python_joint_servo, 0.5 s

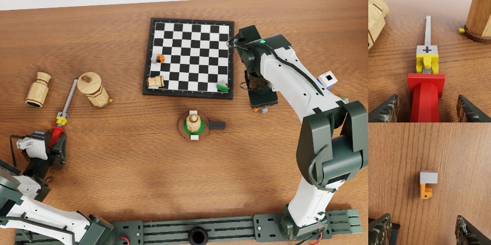R joints 15 111 86 -68 13 100, 347 -196 101, 2 -24 -97, -100 -8 0, 55. L joints 55 116 25 45 62 42, 289 408 19, 91 -23 -33, -24 -97 1, 51. Camera 8 26 895, 33 0 -94, -5 -100 -1
right.servo_j([0.259, 1.943, 1.497, -1.186, 0.233, 1.750])
right.gripper.move(0.055)
left.servo_j([0.965, 2.029, 0.428, 0.792, 1.080, 0.732])
left.gripper.move(0.051)

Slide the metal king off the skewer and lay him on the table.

right.gripper.move(0.056)
left.servo_j([0.960, 2.031, 0.430, 0.802, 1.070, 0.727])
left.gripper.move(0.000)
